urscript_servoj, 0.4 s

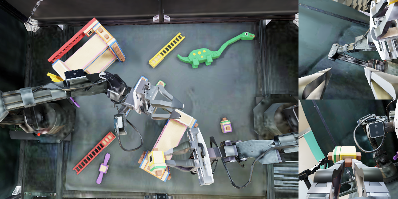R joints 19 -6 45 19 -55 -169, -106 -13 310, -7 97 22, 89 16 -43, 12. L joints 19 0 27 56 -53 25, 18 -38 342, -39 -91 12, -31 0 -95, 54. Camera -6 5 862, 10 6 -99, 0 -100 -6
servoj([0.3363, -0.1008, 0.7800, 0.3356, -0.9557, -2.9426]) # right
rq_move(203) # right
servoj([0.3230, -0.0021, 0.4708, 0.9711, -0.9191, 0.4389]) # left
rq_move(31) # left

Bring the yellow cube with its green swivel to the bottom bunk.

servoj([0.3363, -0.1044, 0.7820, 0.3344, -0.9577, -2.9426]) # right
rq_move(255) # right
servoj([0.3791, 0.0926, 0.4554, 1.1244, -1.2859, 0.2622]) # left
rq_move(29) # left
